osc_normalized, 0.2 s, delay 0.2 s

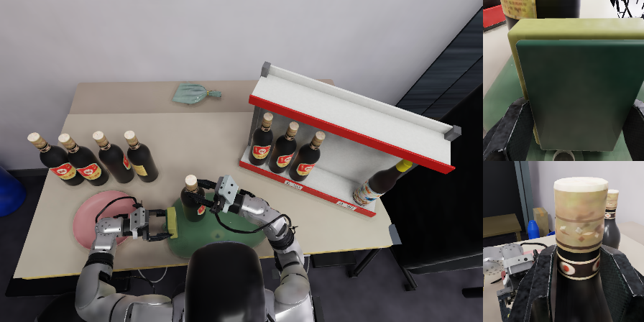R 282 76 239, 34 94 7, 94 -34 0, 28. L 244 151 61, 12 -97 -21, -99 -13 2, 56. Camera 12 15 855, 49 -10 -87, -5 -100 8

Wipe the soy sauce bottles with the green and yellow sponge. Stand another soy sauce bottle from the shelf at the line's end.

[0.279, 0.165, 0.009, 0.013, 0.008, -0.275, 1.00, -0.006, -0.011, -0.001, -0.008, 0.000, -0.009, 0.61]
